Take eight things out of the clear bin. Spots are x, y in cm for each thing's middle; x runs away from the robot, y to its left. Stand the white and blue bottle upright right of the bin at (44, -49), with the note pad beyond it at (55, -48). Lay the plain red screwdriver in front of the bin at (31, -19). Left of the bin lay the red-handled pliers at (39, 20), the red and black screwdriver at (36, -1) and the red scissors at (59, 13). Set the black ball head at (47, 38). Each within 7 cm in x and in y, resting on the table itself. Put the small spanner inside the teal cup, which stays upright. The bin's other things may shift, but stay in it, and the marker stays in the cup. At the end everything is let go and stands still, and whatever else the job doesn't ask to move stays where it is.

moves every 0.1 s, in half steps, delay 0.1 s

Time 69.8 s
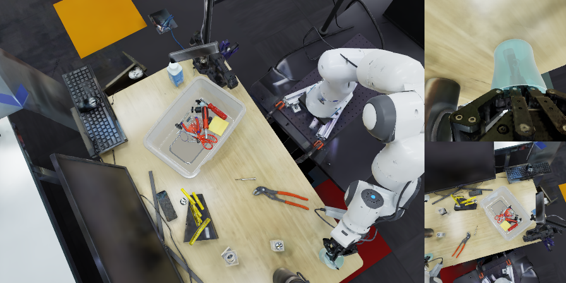C574 R614800217488580442598499478010e623668316

R502496510
R502494506
R502494504
R498494502
R498494502
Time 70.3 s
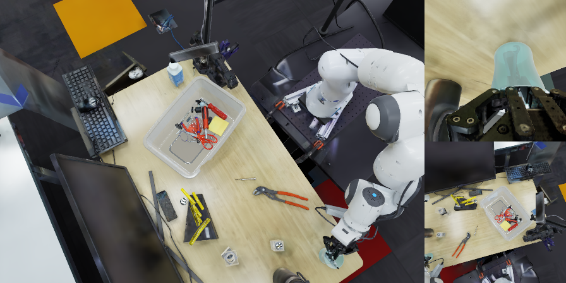C574 R615800218487580441597500478014e625668316

R498496502
hold
hold
hold
hold
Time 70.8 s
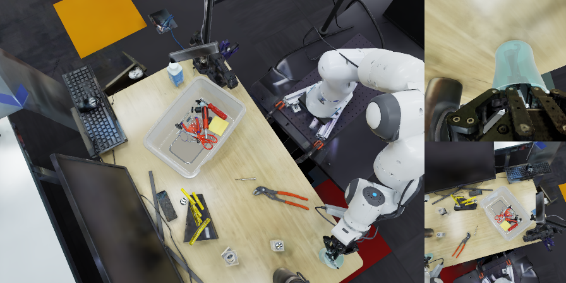C574 R614799218487580441597500478014e624667317

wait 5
R502486504
R502474508
R493440514502500498500
R487412521506500498500
R463402512512502499500
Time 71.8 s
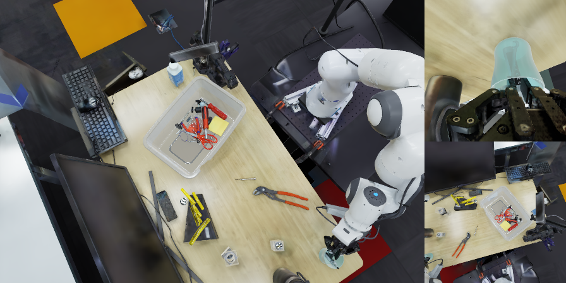C574 R614796218488580442598499478014e625664319

R444400501518502499500
R439414487520502499500
R439430473520502499500
R438448467518500499500
R432460463518500501500
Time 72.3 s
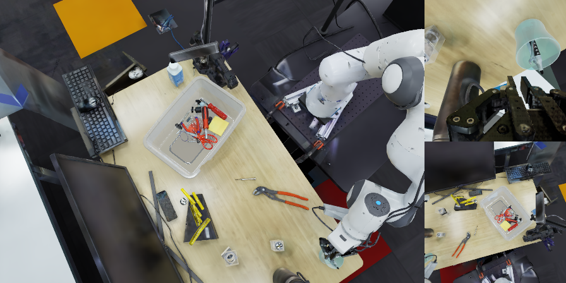C574 R603779220489588453597499476014e628653331

R425468474518498501500
R417470486518496501500
R418474502518496501500
R421476512516494501500
R423478522516494501505
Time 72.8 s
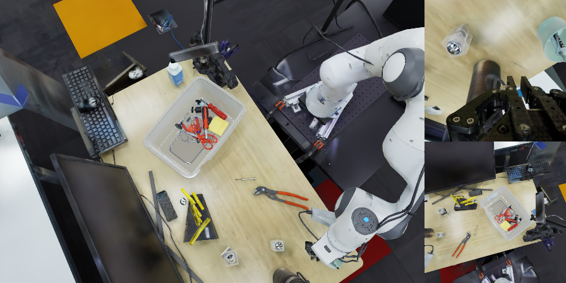C574 R586774221491594468597501476014e627652333

R424478530514492499505
R426478534514492499507
R428478537512490499500
R430480541512490499500
R430482541510490498500
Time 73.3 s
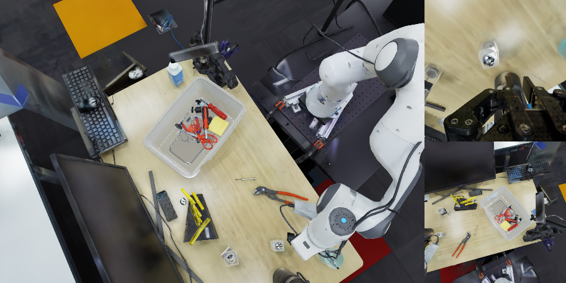C574 R572772232494597478597501478021e621650336

R432484543510490498500
R432486545510490500500
R434486549510490500506
R435488551510490500506
R437488553510490498507
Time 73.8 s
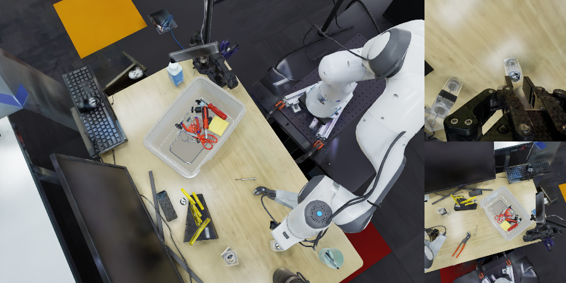C574 R560771243496599486598501480024e617648339

R437490553510490498500
R437490555508490498500
R435490555508490500500
R435490555508490500500
R435490555510490500500
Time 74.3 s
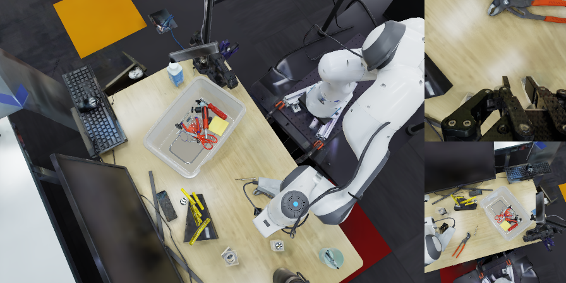C574 R548770256499600494599500483028e613647341

R435490555510490500506
R435488553510490500506
R433488551508490500508
R432486549508490500500
R428486548508490500500
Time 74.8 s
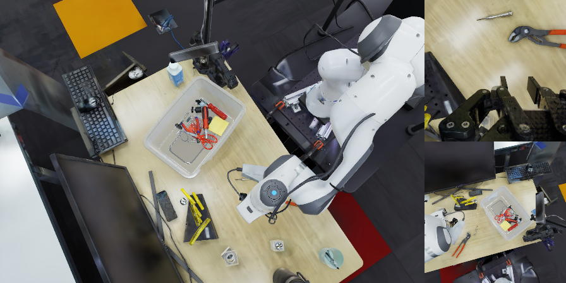C574 R537770271501600502599499486035e609647343

R426486546510490500500
R424486546510490500500e487514479
R422490544512490501500
R418492544512490503506
R414498542514490505506
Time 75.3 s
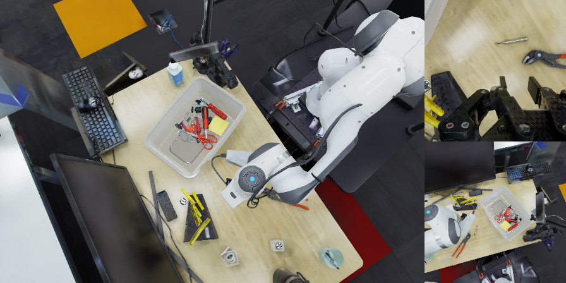C574 R525768286505599509599496488036e606647344

R412502544514490505507
R410502546516490505500
R410502548516488505500
R410500548516488505500
R412502548516488505500
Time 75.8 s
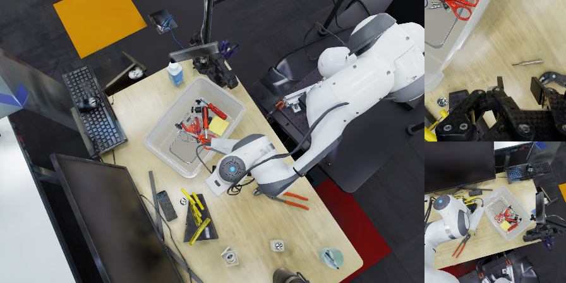C574 R515768298505599516599497490043e603649342

R413504550516488503500
R413506552514488503506
R415508552514488505506
R417512556514488505507
R421514556516488505500
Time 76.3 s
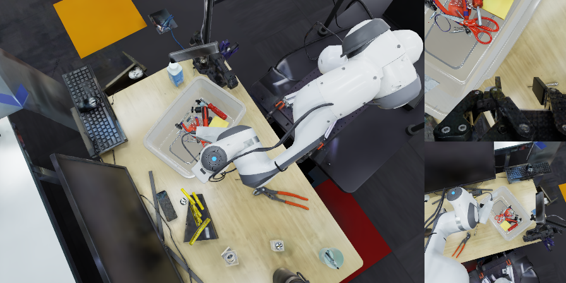C574 R503769313505597524600496493049e598652340

R425516558516488505500
R427518560514488505500
R429522563514488505500
R431526563512488505500
R433530563512488507500
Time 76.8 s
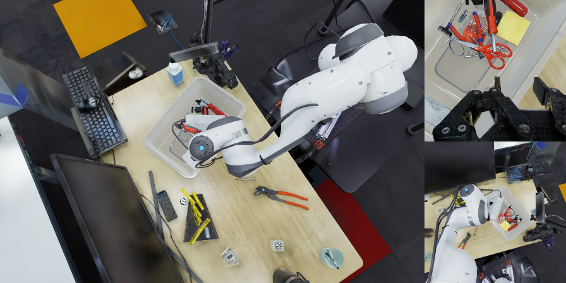C574 R496772327506595531600496495050e594654338

R437534565510488506500
R445540567510488506505
R453544570510488506505
R460548570508488506506
R467552568506486508500
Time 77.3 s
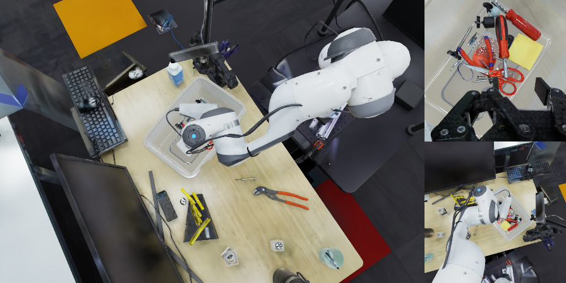C574 R490779344505593537600496497055e589657337

R475554569506486508500
R479552563504488508500
R480540545504490506500
R480534535504490506500
R481528525502490506500
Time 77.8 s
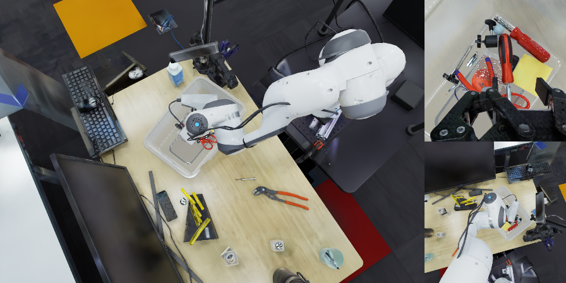C574 R490787357503592538600497499056e586659337

R481528521502490506500
R481526519502490506500
R479524515500490506500
R476518509500490506500
R476516505500490506500
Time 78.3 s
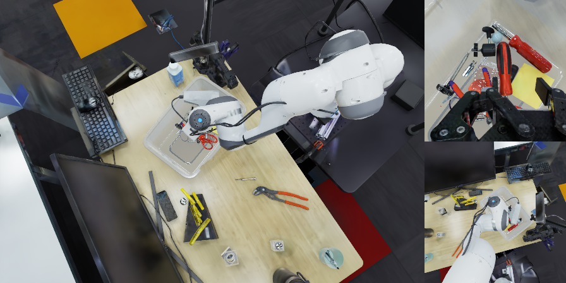C574 R492790361503592539600497500056e585659337

R476516503500492506500
R476518503500492506500
R476520505500492506500
R476520505500492506500
R476516499500492506500
